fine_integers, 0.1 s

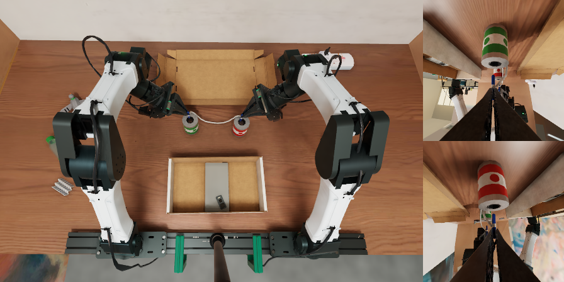R 382 -86 123, -17 72 -68, -98 -20 4, 5. L 384 104 130, -13 -71 -69, 99 -16 -2, 5. Camera 65 30 790, 32 -1 -95, 0 -100 1
38183,-8557,12265,-19220,16024,8797,506,38411,10371,13013,19013,16276,-8366,520

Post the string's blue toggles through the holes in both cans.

38241,-8740,13316,-19181,15931,8453,0,38370,10170,12847,19000,16248,-8303,0
